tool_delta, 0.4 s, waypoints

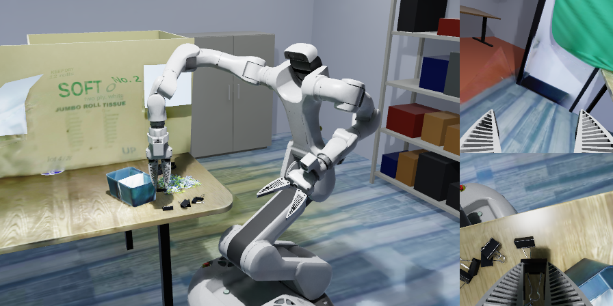R -277 723 1599, 1 99 -10, -99 0 -15, 29. L 144 660 1297, -73 38 -57, -68 -30 67, 119. Base. Camera 816, 0 34 94, 100 0 0

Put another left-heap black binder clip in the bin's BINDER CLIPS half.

R488511459499499495484 L500500500 B500500500
